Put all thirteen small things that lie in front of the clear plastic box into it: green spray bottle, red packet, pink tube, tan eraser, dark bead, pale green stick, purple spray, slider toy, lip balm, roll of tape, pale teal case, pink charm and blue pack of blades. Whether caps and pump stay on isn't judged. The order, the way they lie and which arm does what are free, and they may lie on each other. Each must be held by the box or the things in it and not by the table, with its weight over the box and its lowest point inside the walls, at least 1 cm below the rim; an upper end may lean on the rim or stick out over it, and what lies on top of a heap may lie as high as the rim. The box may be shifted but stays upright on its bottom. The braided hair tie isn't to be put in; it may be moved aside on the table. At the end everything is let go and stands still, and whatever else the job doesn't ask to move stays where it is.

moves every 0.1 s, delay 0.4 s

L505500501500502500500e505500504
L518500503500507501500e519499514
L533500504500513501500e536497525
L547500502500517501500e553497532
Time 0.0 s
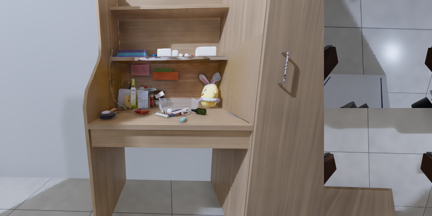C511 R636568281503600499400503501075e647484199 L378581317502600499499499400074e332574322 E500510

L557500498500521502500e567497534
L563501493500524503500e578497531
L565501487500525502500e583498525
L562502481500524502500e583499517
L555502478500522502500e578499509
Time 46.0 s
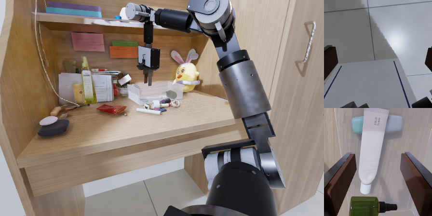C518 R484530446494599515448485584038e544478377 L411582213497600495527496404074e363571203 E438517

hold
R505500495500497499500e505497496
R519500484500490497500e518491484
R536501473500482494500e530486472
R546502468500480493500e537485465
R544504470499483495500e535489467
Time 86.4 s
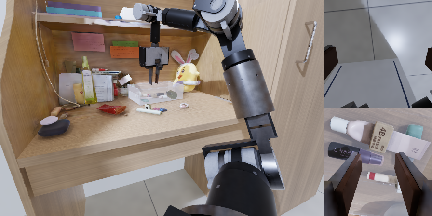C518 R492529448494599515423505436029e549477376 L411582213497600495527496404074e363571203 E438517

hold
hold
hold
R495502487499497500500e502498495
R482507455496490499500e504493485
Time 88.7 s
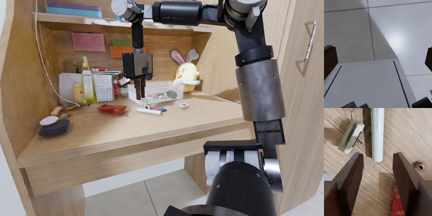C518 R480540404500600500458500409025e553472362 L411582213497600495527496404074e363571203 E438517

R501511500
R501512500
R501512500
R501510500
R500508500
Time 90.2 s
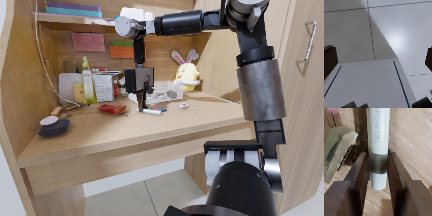C518 R481552404500600500456500410014e554473363 L411582213497600495527496404074e363571203 E438517

R500489500
R499488500
R499488500
R500488500
R500488500
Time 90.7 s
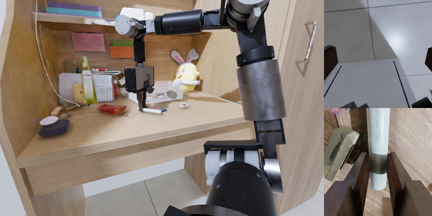C518 R481550404500600500456500410014e554473363 L411582213497600495527496404074e363571203 E438517

R499487500500498500500
R499487500500496500500
R500488500500493500500
R500488500500491500500
R499488500500491501500
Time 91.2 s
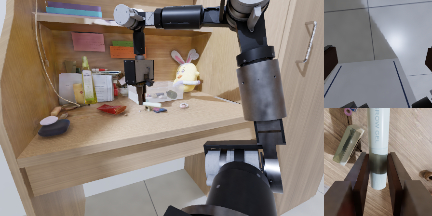C518 R481543404500600500458500409014e554472363 L411582213497600495527496404074e363571203 E438517

R499488500500491501500
R500488500500491500500
R500488500500491500500
R499488500500491500500
R499488500500491500500
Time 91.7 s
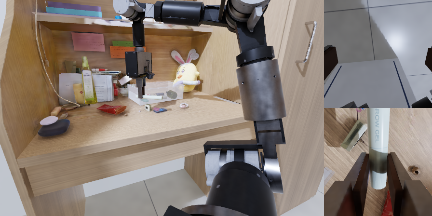C518 R481536404500600500473500404014e554473364 L411582213497600495527496404074e363571203 E438517

R499488500500491500500
R499488500500491500500
R500489500500491500500
R500489500500491500500
R499493500500495500500
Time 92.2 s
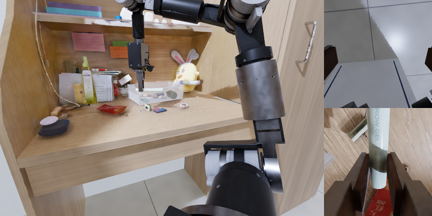C518 R481529404500600500490500400014e553473366 L411582213497600495527496404074e363571203 E438517

hold
hold
hold
R499501505500500501500e501500501
R497502516501498503500e501501503
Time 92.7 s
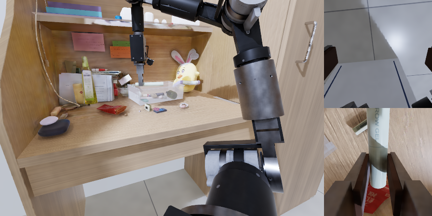C518 R481525404500600500502500400014e552474367 L411582213497600495527496404074e363571203 E438517

R496503531503496505500e501501504
R497504545506495506500e501501505
R500504557509493507500e501501506
R504502565511492506500e501502506
R509500570513492504500e499502507
R514498571514492503500e500502507
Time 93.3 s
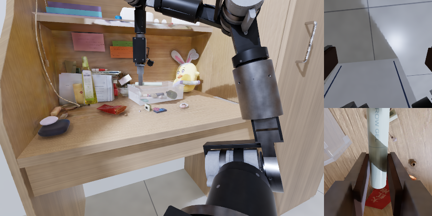C518 R479526417493600506508506401014e552474368 L411582213497600495527496404074e363571203 E438517

R519495568515492501500e500502506
R521493561514492499500e500501505
R521493551512494498500e499501505
R518494538510496498500e500501503
R511496521506498498500e501500501
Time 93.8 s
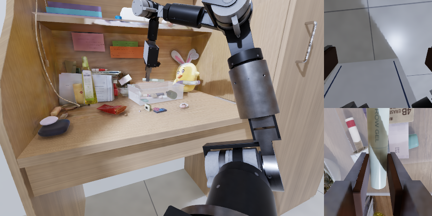C518 R486525455483594530524533409014e552475372 L411582213497600495527496404074e363571203 E438517

R504499507e500500501
hold
hold
hold
hold
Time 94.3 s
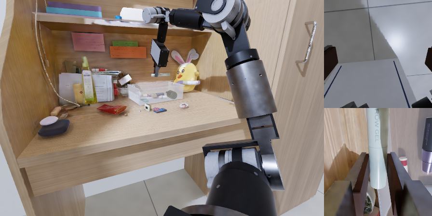C518 R493523472483589542531545417014e553476373 L411582213497600495527496404074e363571203 E438517

R500505500
R500511500
R501513500
R501513500
R500513500
R500513500
R501513499
R501513499
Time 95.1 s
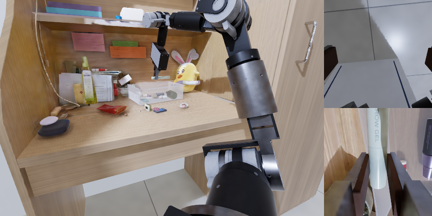C518 R493528473483589542532545417014e554475373 L411582213497600495527496404074e363571203 E438517

R500513500
R500513500
R501513500
R501513499
R500513499
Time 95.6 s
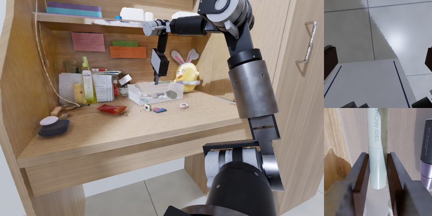C518 R493535473483589542532545417014e555475372 L411582213497600495527496404074e363571203 E438517

R500513500
R501513500
R501513500
R500510500
R500508499
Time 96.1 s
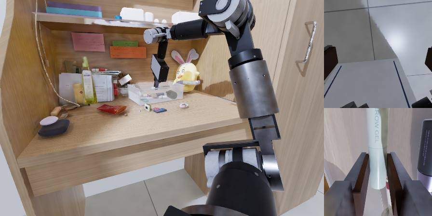C518 R493543473483589542532545417014e555475372 L411582213497600495527496404074e363571203 E438517

R500504499500500500514
R501501500500500500509
hold
hold
hold
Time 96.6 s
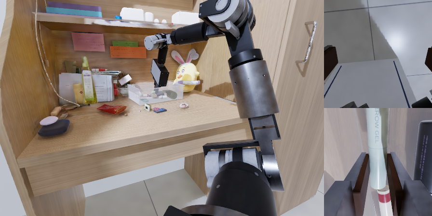C518 R493547472483589542532545417022e556475373 L411582213497600495527496404074e363571203 E438517

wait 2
R500494500
R500488500
R499487500499505503500
R499487500498510505500
R500487500497513506500
R499487500497515507500
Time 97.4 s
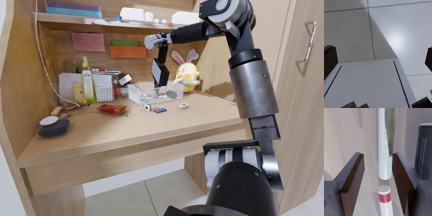C518 R494545473484589542531545417024e555475372 L411582213497600495527496404074e363571203 E438517

R499487501497515507500
R500488500497515507500
R500488500497515507500
R500487500497515507500
R500487501497515507500
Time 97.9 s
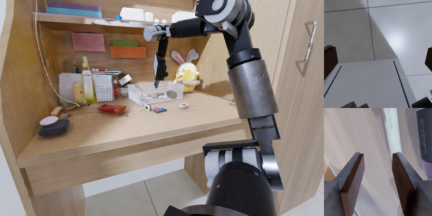C518 R493538473483589542503543410024e553474371 L411582213497600495527496404074e363571203 E438517

R499487501497515507500
R499488500498515507504
R500488500498515507500
R500487500497515507500
R499487500497515507500
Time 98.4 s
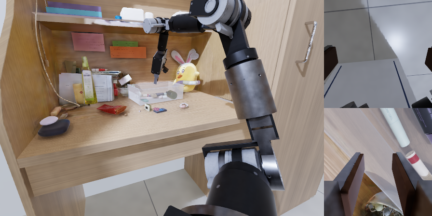C518 R493531473483589542470536411024e549474369 L411582213497600495527496404074e363571203 E438517

R499493500498508503500
hold
hold
hold
hold
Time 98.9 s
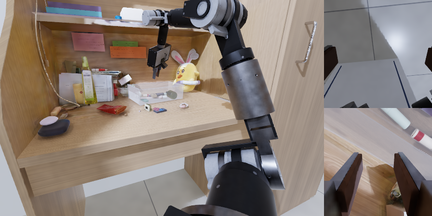C518 R493525472483589542445527421027e546474368 L411582213497600495527496404074e363571203 E438517

R499501497499500501500e502500499
R496504488496502501500e503499499
R493506476493505502500e503499498
R489508466490507503500e505499496
R488508457488508502500e505499496
R488507451487509501500e506499495
R490506446487510500500e506498495
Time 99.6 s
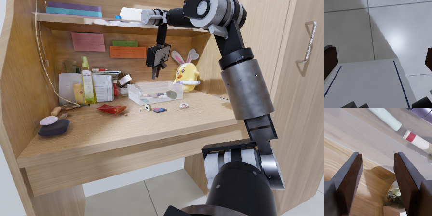C518 R492527467483591537442521421027e547474368 L411582213497600495527496404074e363571203 E438517

R493504444487510498500e507498494
R496501444488510496500e506499495
R498500447490510496500e506499494
R501498451492509495500e506498494
R504497457493508494500e505499495
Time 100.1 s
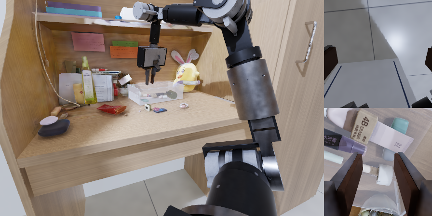C518 R486531439487598515427501431027e550473365 L411582213497600495527496404074e363571203 E438517

R504497466495507495500e504499496
R504497476497505497500e504499496
R502498486499502498500e503499497
R501499495e500500499
hold
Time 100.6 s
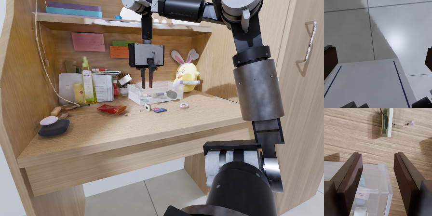C518 R486530414498600501416499445027e552472363 L411582213497600495527496404074e363571203 E438517

hold
hold
hold
R500505500
R500511500
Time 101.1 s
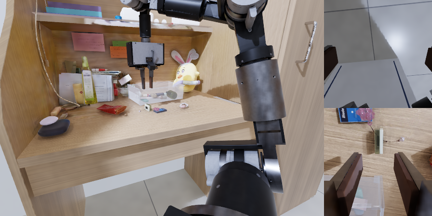C518 R487530410500600500415500447027e553472362 L411582213497600495527496404074e363571203 E438517

R500512500
R500512500
R501513500
R501513500
R501512500
R501512500
R500513500
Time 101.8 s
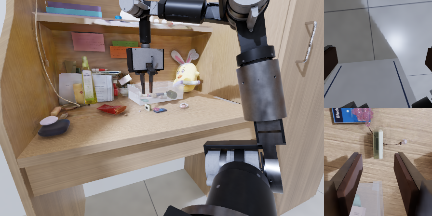C518 R486536410500600500415500447027e554472362 L411582213497600495527496404074e363571203 E438517

R500513500
R501512500
R501512500
R500513500
R500513500
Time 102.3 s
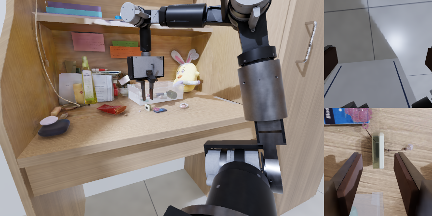C518 R486543410500600500415500447027e556472362 L411582213497600495527496404074e363571203 E438517

R501510500
R501508500
R500506500
R500504500
R500502500500501500494
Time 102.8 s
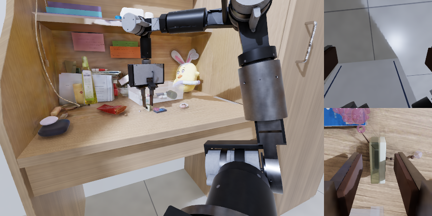C518 R487550410500600500415500447027e556472363 L411582213497600495527496404074e363571203 E438517

R500500500500501500494
R500500500500500500488
R500500500500500500488
R500500500500500500491
R500500500500500500494
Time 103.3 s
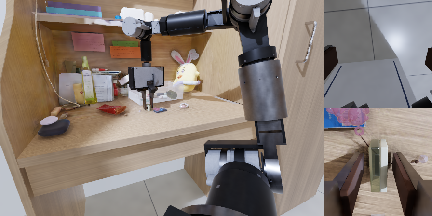C518 R487552410500600500415500447023e556472363 L411582213497600495527496404074e363571203 E438517

R500500500500500500495
R500500501500500500495
R500500500500500500495
R500494500500500500504
R500488500
